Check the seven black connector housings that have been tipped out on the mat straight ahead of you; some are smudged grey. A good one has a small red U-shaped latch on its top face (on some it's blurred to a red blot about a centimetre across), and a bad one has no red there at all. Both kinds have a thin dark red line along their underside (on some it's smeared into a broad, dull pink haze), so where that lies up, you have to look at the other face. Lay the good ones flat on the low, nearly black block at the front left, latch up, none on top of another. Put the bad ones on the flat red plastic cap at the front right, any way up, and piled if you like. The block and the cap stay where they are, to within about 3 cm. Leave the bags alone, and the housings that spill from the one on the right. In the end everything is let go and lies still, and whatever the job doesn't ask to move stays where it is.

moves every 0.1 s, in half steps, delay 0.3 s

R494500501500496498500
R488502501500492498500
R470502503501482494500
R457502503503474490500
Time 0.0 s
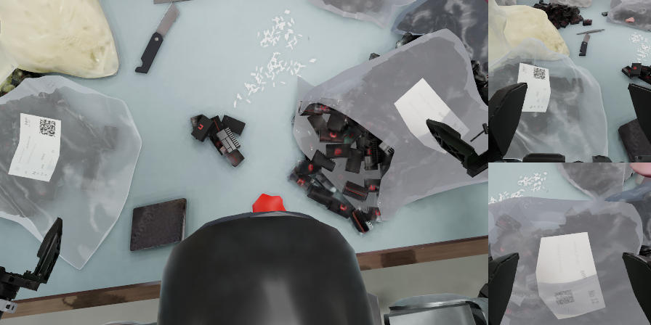C580 R567631291459560569588506548082e580626227 L432634258524526593597495476082e457641196

R439502503503464488500
R431504504504460486500e511482513
R425504504504456484500e514476520
R423506503504454484500
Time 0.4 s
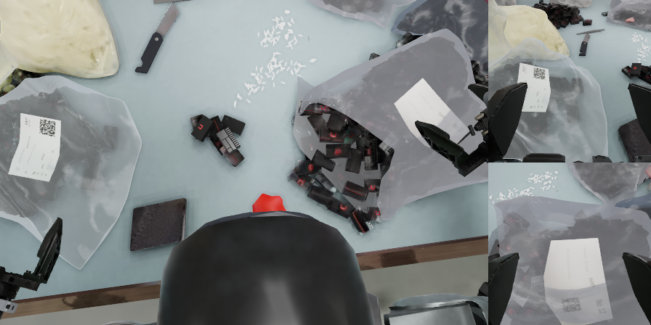C580 R561632291453561564581502558082e581626228 L432634258524526593597495476082e457641196

R421506503504454486500
R425506504502454486500
R425508504502456486500
R427510504500456486500
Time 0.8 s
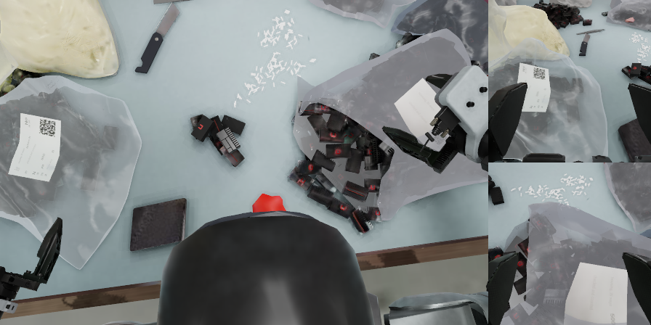C580 R548632292443564551563494578082e582623233 L432634258524526593597495476082e457641196

R429514502502458484500
R432516500502458484500
R434524497502458484500
R438526497502458484500
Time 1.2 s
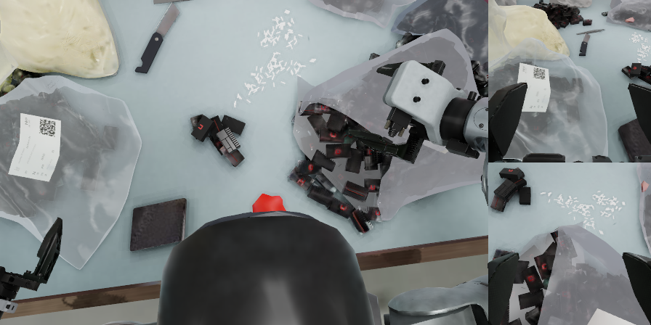C580 R535633292437569536539488592082e581620241 L432634258524526593597495476082e457641196

R443534491502458484500
R443538489502458484500
R443540488502458484500
R443540488504458484500
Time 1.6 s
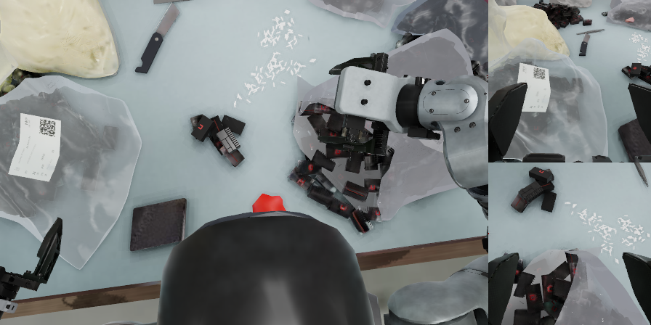C580 R525636291435573522516485598082e579618248 L432634258524526593597495476082e457641196

R463528492503472490500
R466524494503474490500
R468518498503476490500
R464516498505474491500
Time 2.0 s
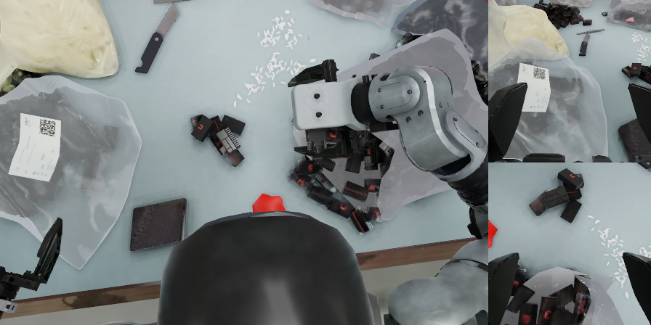C580 R514644288439579505487484598082e574617256 L432634258524526593597495476082e457641196

R478512500503484494500
R482510500502486496500e490488517
R482506502504486496500e490486517
R478504500504486498500
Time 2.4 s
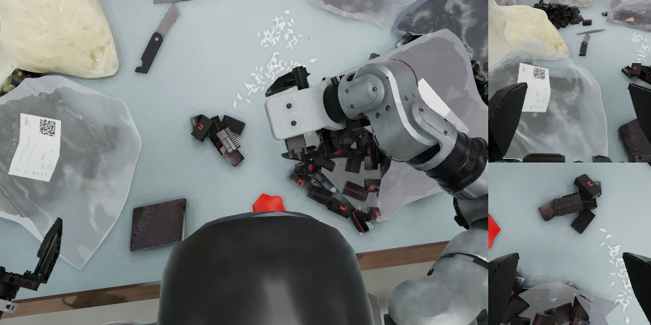C580 R509647287443582497474485595082e570617259 L432634258524526593597495476082e457641196

R480504500502488498500
R482500502504490498500
R487498505504494498500
R487498505504494498500
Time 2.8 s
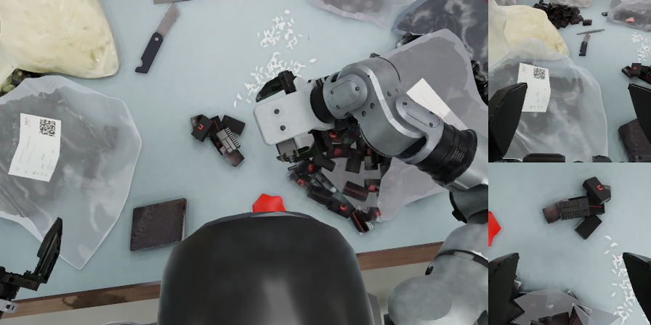C580 R507649286445583494467485593082e569617261 L432634258524526593597495476082e457641196

R485498504504492498500
R485496504504492500500
R489494505504496500500
R493490507e499488506
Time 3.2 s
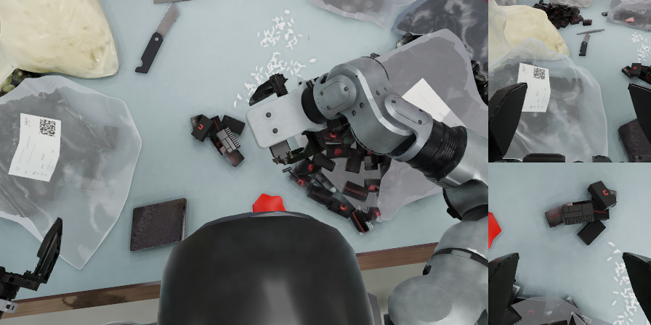C580 R505651285447584491462486591082e567617262 L432634258524526593597495476082e457641196

R495488507e501486506
R495490506
R494490503
R495490506
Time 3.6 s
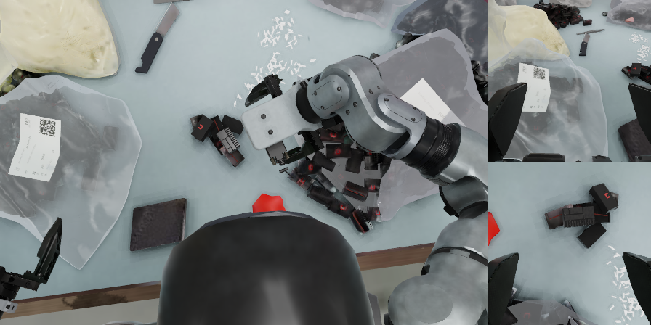C580 R505651286448585491460486591082e566616263 L432634258524526593597495476082e457641196

R495492506
R498494504
hold
hold
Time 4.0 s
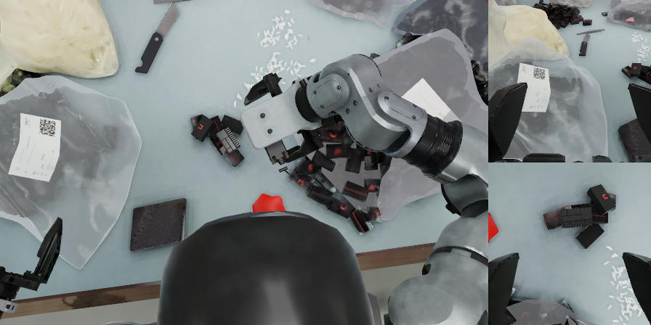C580 R504651286447585491460485591082e566615264 L432634258524526593597495476082e457641196

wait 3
R498502500500498496500 L500500504500504500500
R494504501501498492500 L501500510500508502500
R488510501498496484492 L502500520498516504500
R486516498497494475492 L503500528497522506500e458476495
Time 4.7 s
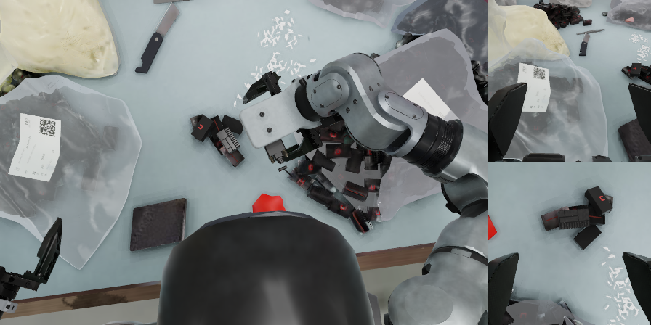C580 R504650286447584492460484590082e565615265 L432634258525526593597495476082e456641196

R488516499497494475495 L503500527496522504500e459472491
R492518499497496473490 L507500529498524502500
R490518499497496473491 L506496533500524502500
R486518500499494472494e451468527 L504498535500526504500
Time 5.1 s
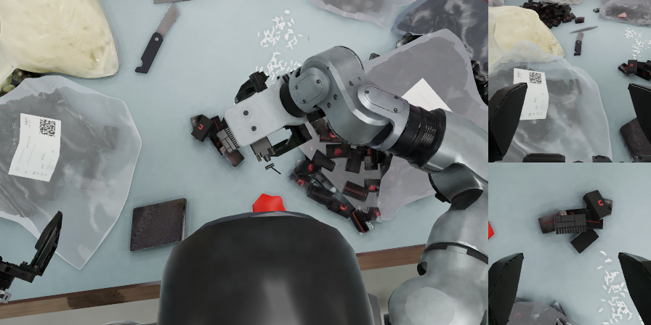C580 R500650287456589490455488589075e560613268 L433634261534529589594497465082e451639197

R492518501499496476500e460468520 L503500525498520504500e461472506
R494522497497498475493 L501502524498520504500e461466504
R493524495495498477493 L503498527498522502500
R490520497497496477500 L502494532502524502500
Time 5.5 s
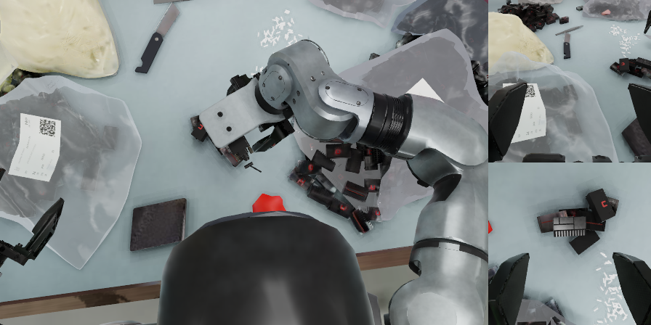C580 R497651287469595489451494587065e552609272 L434634267546531583588498452082e444635199

R494518501498496480500 L501496528500522502500
R496518504500498484500 L501498524500520504500e469472521
R498516504501500488500e477482503 L500498520498518504500e470468517
R500514502501500492500e483482504 L502494520500516502500
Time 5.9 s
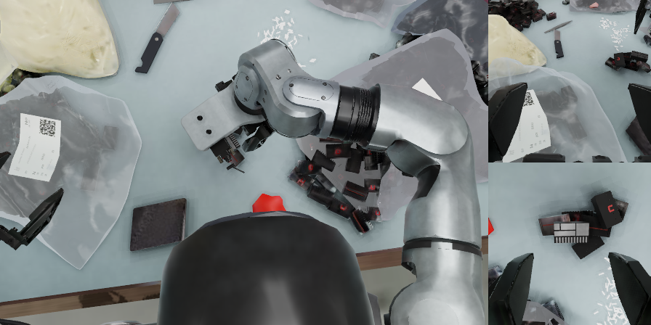C580 R495654286480597486448502586059e546606274 L435634271556533576581498441082e438630202

R500514498499498492500 L500494520502514500500
R500516498499498494500 L500492518502512502500
R498512500501498494500 L500494516502512502500e480472514
R500510500 L499494512500510504500e481470510
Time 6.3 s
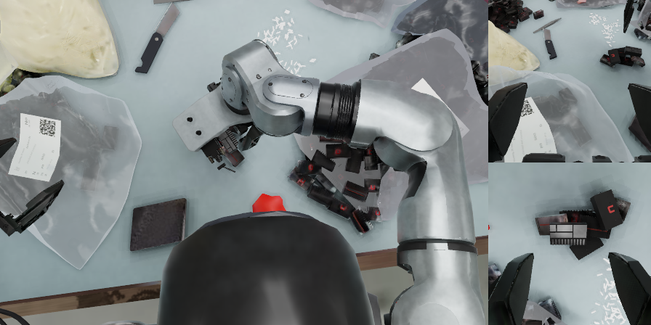C580 R494656287485598487448503585059e542604275 L435635274562535570575497434082e434627205

R500508500 L500490514502510502500
R500506502 L500490516504508500500
R500508502e494488501 L500490514504508502500
R502508502e494488501 L499490512502508502500e487476513
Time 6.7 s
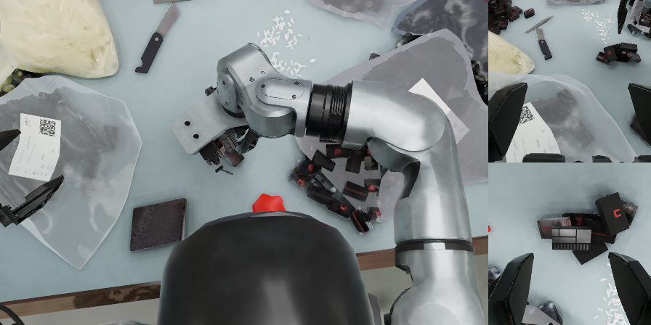C580 R494658286487598486447505585059e541604275 L435636276567537564570497429082e431623208

R502508498 L499490512502508502500e487472513
R504508498 L498488514504508502500
R504506500 L498490516504508500500
R502508500 L498488514504508502500
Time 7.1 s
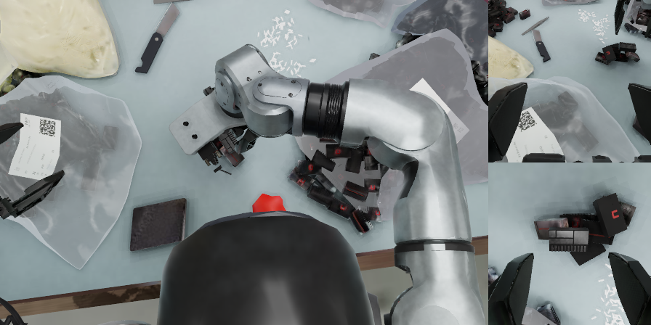C580 R493659286487598486447505585059e540603275 L436636278570539560566497425082e429621211

R502506500 L499490512504508502500
R502506500 L499490512502508502500e490476517
R502504500 L497490512502508504500e490472517
R504504500 L497488510
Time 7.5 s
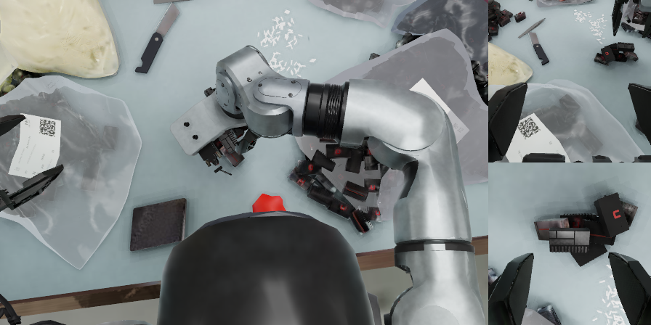C580 R493659286487598487447505585059e540603275 L436636280573538557563497422082e428619214

R504504500 L499488508
R502504500 L497486508506500501500
L497484508506500501500
L497484506506500501500
